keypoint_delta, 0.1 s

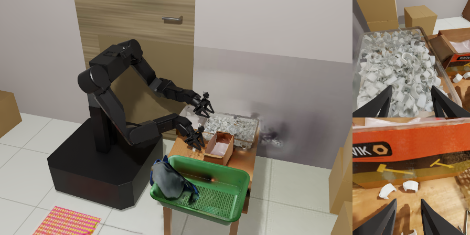R 143 1205 1464, 62 67 -41, -55 0 -83, 35. L 205 1107 1657, 75 47 -47, -53 0 -85, 56. Camera 1249, 0 56 83, 100 0 0

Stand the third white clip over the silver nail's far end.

R502503503500500494489500491 L500500500497500497502500504
